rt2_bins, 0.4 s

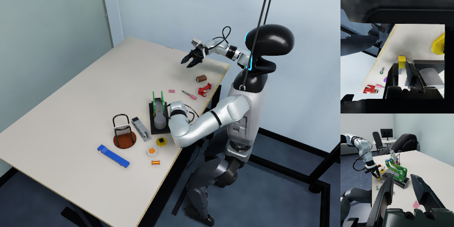R 311 -110 218, 31 94 -18, 95 -31 -1, 36. L 216 119 21, 16 -21 -97, 79 61 0, 16. Camera -94 711 843, 35 -59 -73, -86 -52 1

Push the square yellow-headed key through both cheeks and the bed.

0 106 106 104 126 130 115 142 129 124 161 128 130 138 255
